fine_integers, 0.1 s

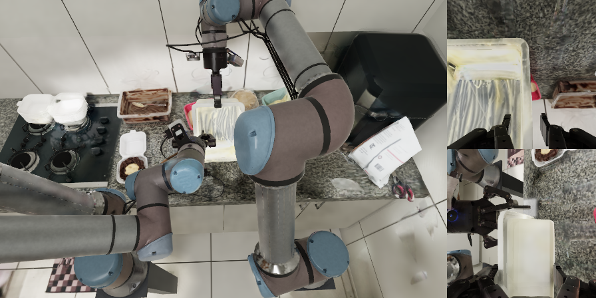R 458 -22 303, -60 -2 -80, 80 1 -60, 73. L 397 56 221, 82 0 -57, 0 100 0, 42. Camera -102 -18 932, 52 -2 -85, -4 -100 0
45801,-2245,30331,-18403,-18771,6379,7346,39745,5586,22126,52,21826,-7,4210

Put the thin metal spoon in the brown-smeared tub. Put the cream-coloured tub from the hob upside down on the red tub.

45852,-2169,30337,-18417,-18784,6357,3371,35658,5732,24953,-147,21910,22,4174
